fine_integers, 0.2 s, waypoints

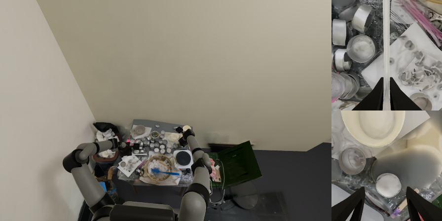R 581 -187 52, 17 17 -97, 70 -72 -1, 53. L 450 209 55, 4 -30 -95, -99 -13 0, 8. Camera -68 -53 1177, 65 2 -76, 6 -100 3
58069,-18665,5153,-28035,-11368,-3429,5276,45037,20863,5475,21945,-19256,3446,767

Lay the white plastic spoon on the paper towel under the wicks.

58187,-18754,4241,-28012,-11377,-3463,5406,44831,20786,4507,21962,-19271,3410,0
